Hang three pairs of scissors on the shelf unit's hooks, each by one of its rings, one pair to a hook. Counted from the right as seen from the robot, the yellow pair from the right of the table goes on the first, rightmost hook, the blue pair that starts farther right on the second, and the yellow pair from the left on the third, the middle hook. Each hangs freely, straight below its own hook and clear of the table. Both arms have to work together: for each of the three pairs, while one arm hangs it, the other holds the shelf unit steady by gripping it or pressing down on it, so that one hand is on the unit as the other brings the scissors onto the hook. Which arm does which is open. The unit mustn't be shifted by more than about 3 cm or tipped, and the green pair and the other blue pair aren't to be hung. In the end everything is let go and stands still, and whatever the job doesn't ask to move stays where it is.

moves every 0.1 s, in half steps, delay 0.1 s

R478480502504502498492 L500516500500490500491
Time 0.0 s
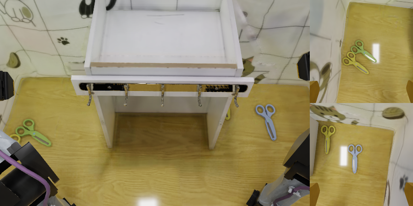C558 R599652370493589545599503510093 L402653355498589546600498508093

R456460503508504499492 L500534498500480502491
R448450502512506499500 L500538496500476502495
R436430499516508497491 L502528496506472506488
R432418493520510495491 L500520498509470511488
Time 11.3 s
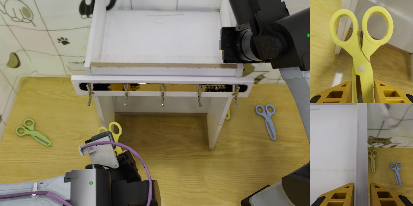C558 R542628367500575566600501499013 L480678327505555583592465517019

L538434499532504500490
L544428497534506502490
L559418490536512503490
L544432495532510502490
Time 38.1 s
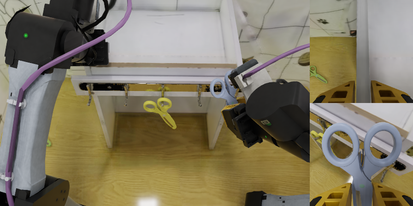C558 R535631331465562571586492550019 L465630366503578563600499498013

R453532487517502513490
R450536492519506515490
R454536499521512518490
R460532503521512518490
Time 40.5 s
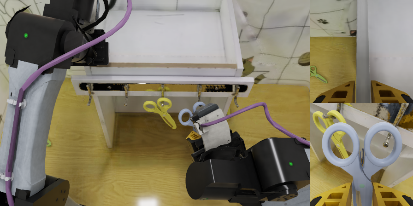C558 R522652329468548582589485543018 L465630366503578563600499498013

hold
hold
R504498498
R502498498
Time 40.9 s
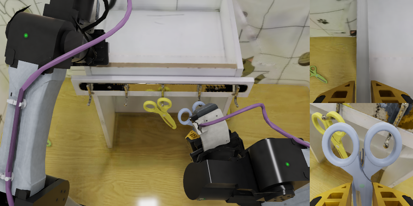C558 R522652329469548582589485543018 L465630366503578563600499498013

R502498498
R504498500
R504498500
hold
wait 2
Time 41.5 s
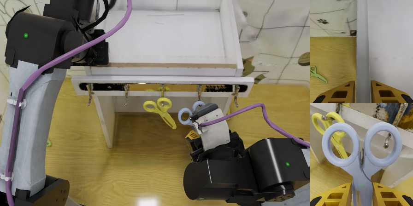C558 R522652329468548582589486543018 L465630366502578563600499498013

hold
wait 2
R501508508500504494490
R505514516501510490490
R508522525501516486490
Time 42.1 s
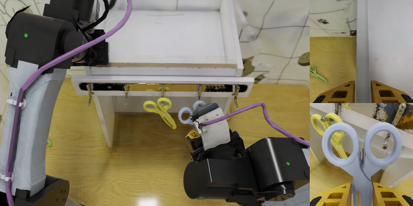C558 R522651330470548583590486541018 L465630366502578563600499498013

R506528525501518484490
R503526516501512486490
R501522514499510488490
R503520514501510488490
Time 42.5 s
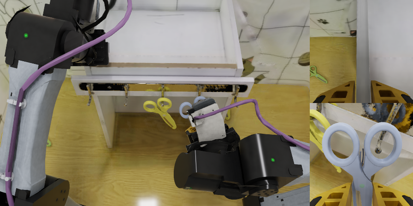C558 R523654334481549585592479533018 L465630366502578563600499498013

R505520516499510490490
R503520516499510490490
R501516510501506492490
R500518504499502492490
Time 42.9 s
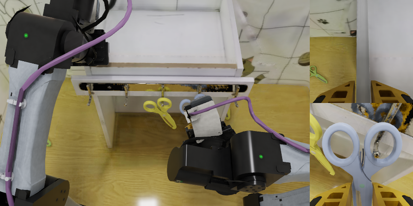C558 R524655336488550586593476527018 L465630366502578563600499498013

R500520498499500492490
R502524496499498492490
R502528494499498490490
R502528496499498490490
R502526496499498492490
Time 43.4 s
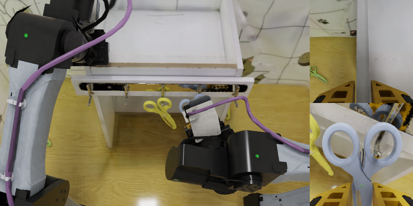C558 R524656336488550586593475527018 L465630366502578563600499498013

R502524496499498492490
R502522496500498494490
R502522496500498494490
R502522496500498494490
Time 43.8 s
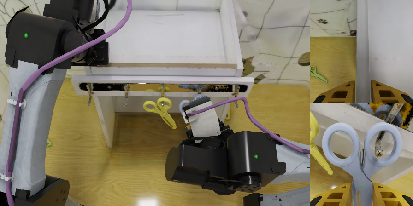C558 R524657336489550586592473527018 L465630366502578563600499498013

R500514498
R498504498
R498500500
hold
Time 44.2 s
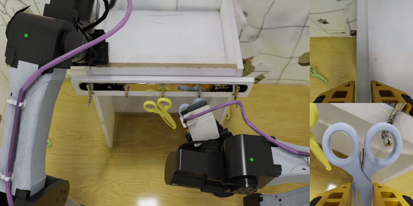C558 R524659336490550586591471528018 L465630366502578563600499498013

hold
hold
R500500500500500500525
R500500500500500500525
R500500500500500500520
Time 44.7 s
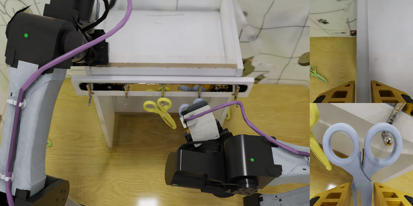C558 R524659336490550586591471528031 L465630366502578563600499498013

hold
hold
hold
R529498490490498505500
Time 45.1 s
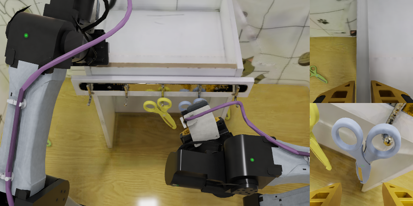C558 R524659336490550586591471528042 L465630366502578563600499498013

R556494480481494511500
R560496476479492512500
R572498475469494508500
R576504474462496501500
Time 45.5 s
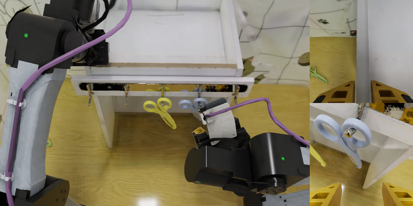C558 R533656334482553583593483532042 L465630366502578563600499498013

R570502475462498497500
R578488476460504499500
R580482474458508499500
R558486476464504497500
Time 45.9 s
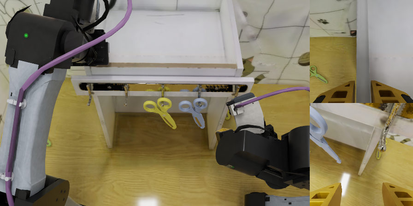C558 R546654333487565574596490526042 L465630366502578563600499498013

R548488477468504498500
R540490479470502498500
R547486487474512500500
R541486491478512502500
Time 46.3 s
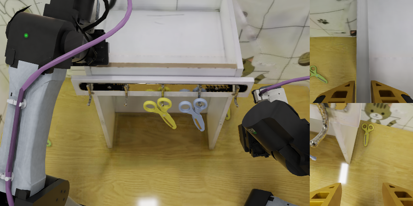C558 R558652332500574567599492510042 L465630366502578563600499498013

R528498498480504503500
R520504507482502505500
R516518531485500507500
R508528555487494511500
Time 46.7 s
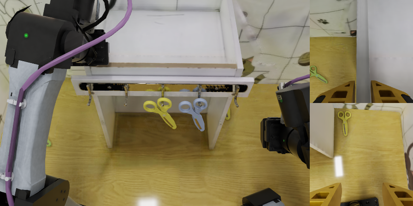C558 R568654330513581557599490492042 L465630366502578563600499498013

R494524558493486512500
R491528570497480514500
R490530579501478516500
R502540588501484518500
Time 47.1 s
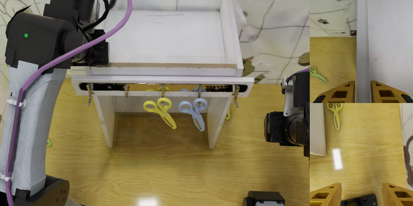C558 R572660335514586550599490490042 L465630366502578563600499498013

R496526576505484514500
R492526582507482517500
R492528584509482517500
R495540592507482519500
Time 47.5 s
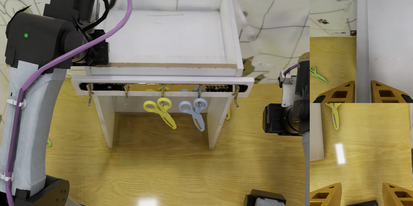C558 R574668344508589544600495492042 L465630366502578563600499498013

R494530580507484517500
R488532583507482517500
R484532585509482519500
R479542591509482519500
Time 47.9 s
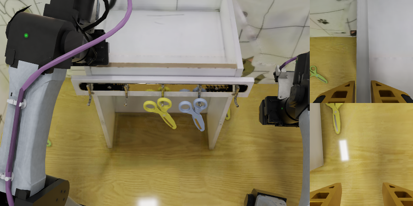C558 R575676353502592539600500496042 L465630366502578563600499498013

R480534577509484519500
R474534576509484517500
R470534580509484517500
R463546588507482519500
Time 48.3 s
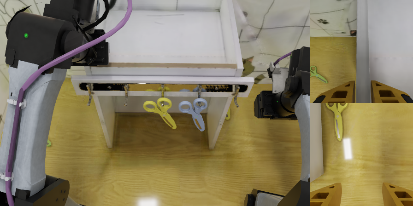C558 R574683361497593537600503499042 L465630366502578563600499498013

R465540572507484517500
R461538571507486517500
R454538575509488517500
R448548582507488517500
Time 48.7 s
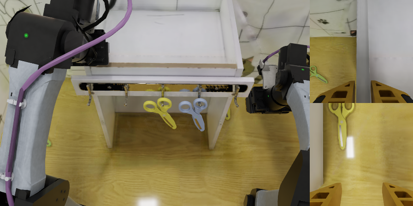C558 R571692370492594533600506506042 L465630366502578563600499498013

R457538569507492517500
R455538567507494517500
R453538567507496515500
R447542566503496514500
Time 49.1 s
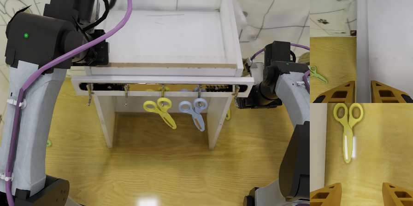C558 R566700377490594532599508509042 L465630366502578563600499498013

R451538563503496514500
R464528554503500512500
R472520548505502510500
R477514544505502510500
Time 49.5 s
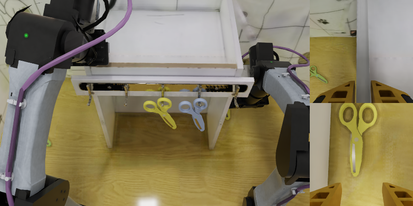C558 R562708381488596527599510510042 L465630366502578563600499498013

R479510543505500508500
R481508539505500508500
R481506539505500508500
R483504539505500508500
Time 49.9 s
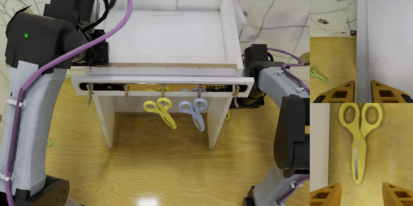C558 R560712382487596525599511509042 L465630366502578563600499498013

R483506539505500508500
R483504537505500508500
R485498537507498509500
R485492535507498509500
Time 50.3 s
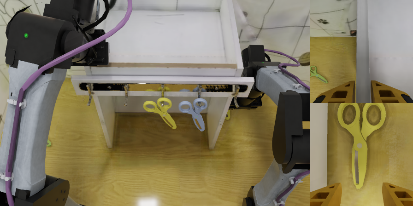C558 R560714383487596523599511509042 L465630366502578563600499498013

R487490535507498509500
R486488533507498509500
R486490531507500509500
R488492523506500506500
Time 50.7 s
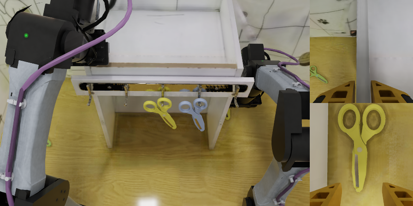C558 R559713385487596524599511509042 L465630366502578563600499498013

R489496515504500506500
R489498507502498506500
R492498503
R494498500
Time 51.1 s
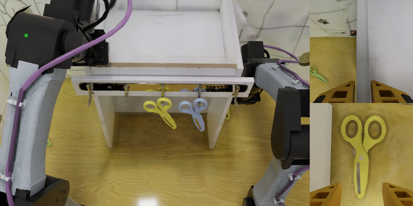C558 R559713387486595526599513509042 L465630366502578563600499498013

hold
hold
hold
hold
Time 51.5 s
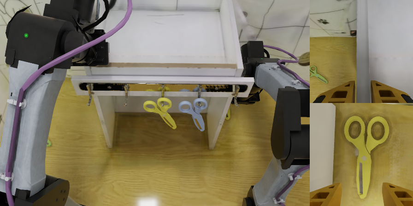C558 R558713387484595526599514509042 L465630366502578563600499498013

hold
R498520502498506498500
R496538506494512496500
R496552504490512495500
R504556498486510495500
R512546497488506493500
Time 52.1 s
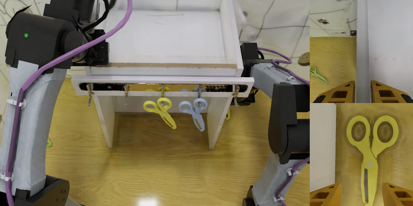C558 R555719388483596523599516506042 L465630366502578563600499498013

R514536497490504493500
R514522501494504494500
R514514503496504494500
R514508501498504494491
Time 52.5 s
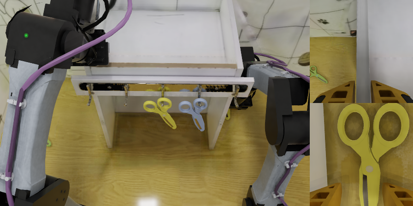C558 R555723388484597519599516505042 L465630366502578563600499498013

R514508499498504494491
R514508497499504492495
R514508497499504492500
R512508497498502494500
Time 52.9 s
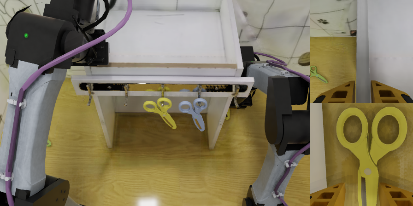C558 R556723388485597520599515504034 L465630366502578563600499498013

R508506495
R508506495498500496466
R506506494498500496466
R504504494498500498485
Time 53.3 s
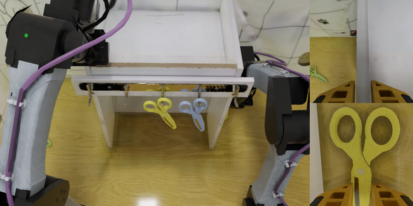C558 R557723388486597520599513504016 L465630366502578563600499498013

R502504494498500500485
R503504492496500500485
R502472494508500499490
R502440494518500499490
R502406496528500500490
R500376500538500503490
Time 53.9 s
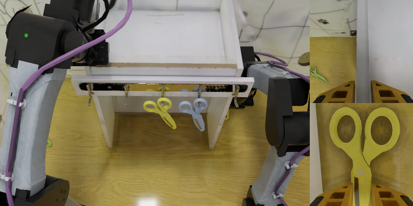C558 R557719387488596523599512504016 L465630366502578563600499498013

R498398504532500502490
R498442496518498503490
R497482490
R499496488
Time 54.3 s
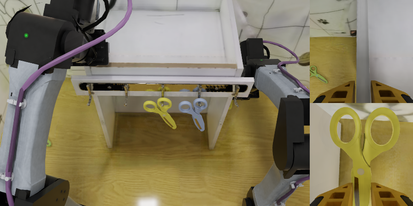C558 R557707389487592536599511505016 L465630366502578563600499498013

R495494490
R495492492
R496490494
R498488496
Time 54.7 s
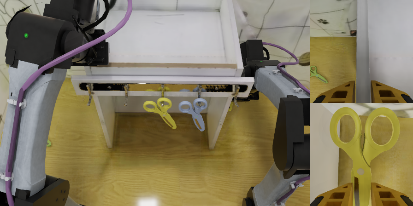C558 R557708388487593535599511505016 L465630366502578563600499498013

R496488498
R496490498
R496496498
hold
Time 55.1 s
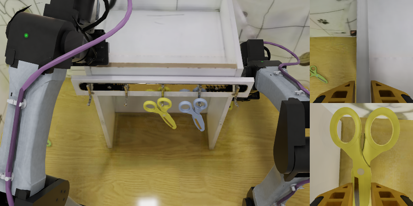C558 R557707388487592537599511505016 L465630366502578563600499498013

hold
hold
hold
hold
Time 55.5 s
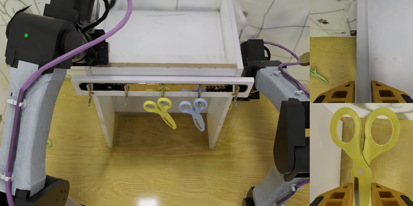C558 R557706388487592537599512506016 L465630366502578563600499498013

hold
hold
R524482476504500502490
R545462455510500507490
R560438426518502507490
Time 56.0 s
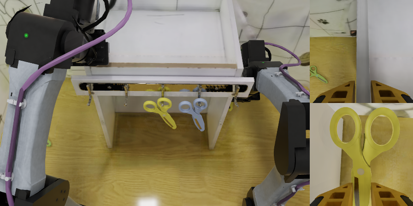C558 R559705385485592537599514506016 L465630366502578563600499498013

R556422414523504508490
R535422400526502504490
R520426393526502502490
R506434388526502500490
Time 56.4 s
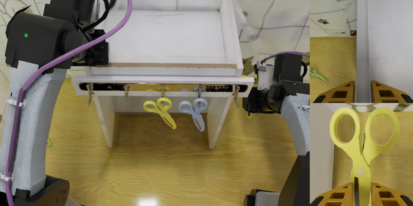C558 R568690369486583553599514503016 L465630366502578563600499498013

R498436388526504500490
R489448399522502498490
R482458412518500497490
R480468422514498497490
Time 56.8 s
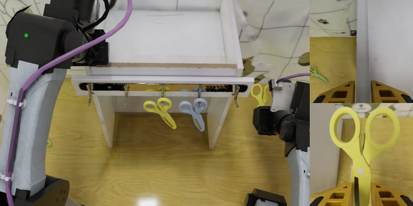C558 R568678352490572569599510503016 L465630366502578563600499498013

R486486449506498500490
R482484451508496499490
R476478448512492497490
R468464438523490494490
